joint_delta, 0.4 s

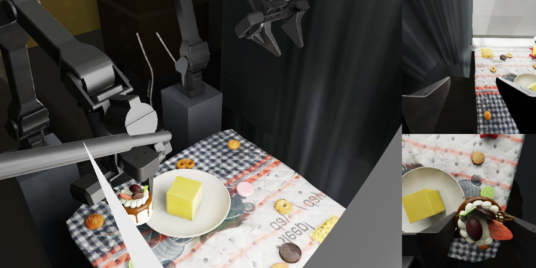R joints 9 102 80 -51 0 -2, 392 -189 115, 30 5 -95, 18 -98 1, 58. L joints -1 71 73 -44 1 -1, 355 243 277, 74 -2 -67, -1 -100 2, 70. Camera 847 -410 637, -62 51 -60, 64 77 0

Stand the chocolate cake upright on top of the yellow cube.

R658552566486489466485 L500500500500500500501
